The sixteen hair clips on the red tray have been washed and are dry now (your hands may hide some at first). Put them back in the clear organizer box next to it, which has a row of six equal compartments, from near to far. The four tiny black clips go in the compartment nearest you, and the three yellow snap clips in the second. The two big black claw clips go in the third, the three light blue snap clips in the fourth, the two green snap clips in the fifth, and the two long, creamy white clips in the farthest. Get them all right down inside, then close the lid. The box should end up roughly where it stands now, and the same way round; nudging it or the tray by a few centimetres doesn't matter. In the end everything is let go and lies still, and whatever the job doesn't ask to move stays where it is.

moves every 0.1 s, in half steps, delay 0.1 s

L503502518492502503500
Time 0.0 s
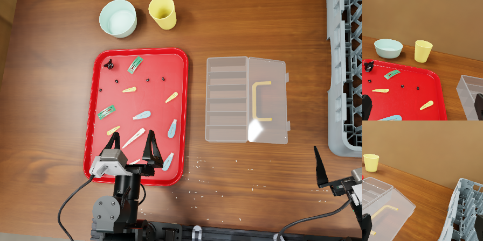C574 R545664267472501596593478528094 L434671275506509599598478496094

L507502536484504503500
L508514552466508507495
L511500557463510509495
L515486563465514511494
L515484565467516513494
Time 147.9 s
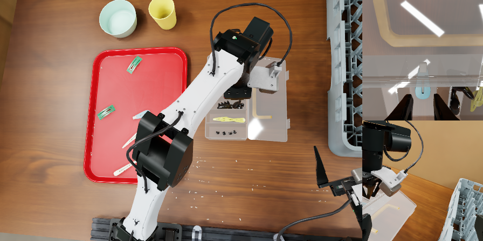C574 R545664267471501596593478528094 L495704308499600499495499400021

hold
L498490502504500498500
L500478502
L498462502508498495500
L500446504511498493500
L502428506515498491500
L503412508517498489500
L486406503515496491500
L468408499513496493500
L444424496512492495500
L417444490510488497500
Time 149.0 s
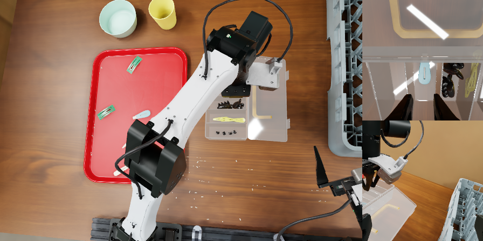C574 R545664267471501596593478528094 L495693307503600504495504400021

L419464492506488500500
L417480490504488500500
L415490489506490500500
L407492485506490500500
L403488486506488500505
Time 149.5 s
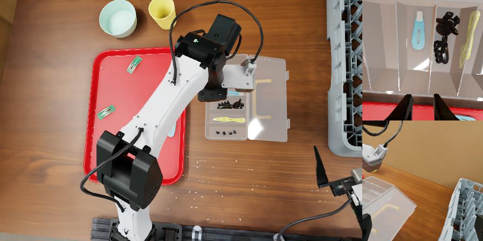C574 R545664267471501596593478528094 L480691305502600504502504400021

L402488484506488502505
L406492483506488502500
L404496483506490502500
L402496482506490502500
L402496480506490502500
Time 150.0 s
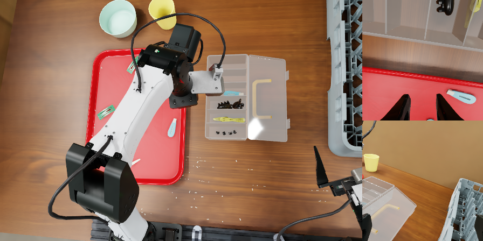C574 R545664267471501596593478528094 L461693302502600505511505401025

L404498479506490502500
L406500479506490502500
L408504479506490504500
L410510479504490504505
L410514477504490504505
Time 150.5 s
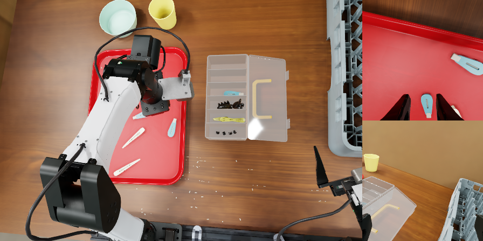C574 R545664267471501596593478528094 L443696300501600506519505402027

L416514478504492504500
L426516478504492504500
L440514481506494504500
L450514482504496504500
L459510483504496504500
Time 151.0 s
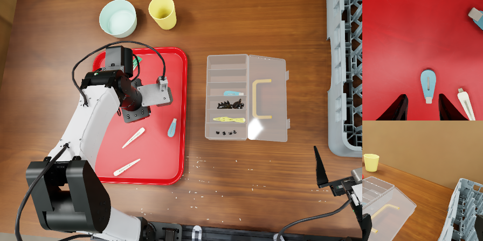C574 R545664267471501596593478528094 L429702297500600506525506403030

L469502486
L473504484
L475504486
L475506486
L475506486
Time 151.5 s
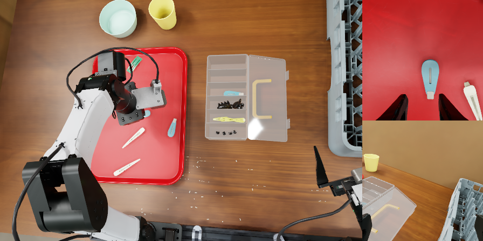C574 R545664267471501596593478528094 L425704297500600507526507404030

L477508484
L477510484500496502500
L481508483
L485506485
L489506485
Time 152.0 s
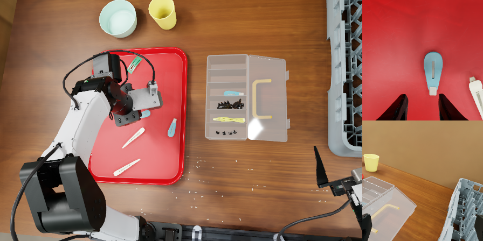C574 R545664267471501596593478528094 L422705297499600508526508404030

L489504485
L489504485
L491500489
L494496494
L496492500
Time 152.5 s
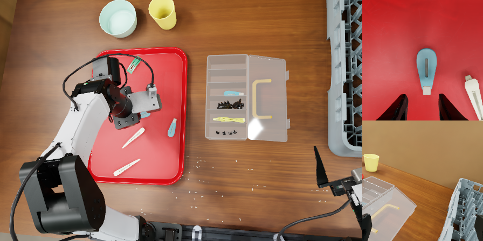C574 R545664267471501596593478528094 L422707295499600506527506404030

L496490502
L498492502
L498496500
hold
hold
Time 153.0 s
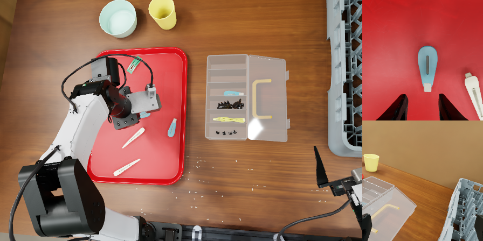C574 R545664267471501596593478528094 L421706295499600508527508404030

hold
L500510498498500500500
L500518498494500498500
L500528496492498499500
L500536496490498499500
L502546496486498497500
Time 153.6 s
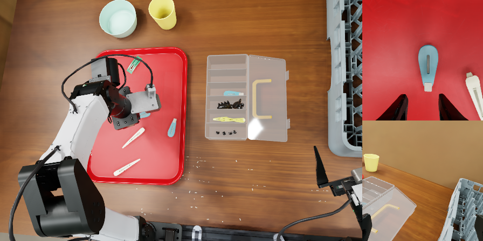C574 R545664267471501596593478528094 L421706295498600508527508404030

L502550494484498497500
L500544496486498497500
L500536502488498499500
L500524506492498499500
L501516508
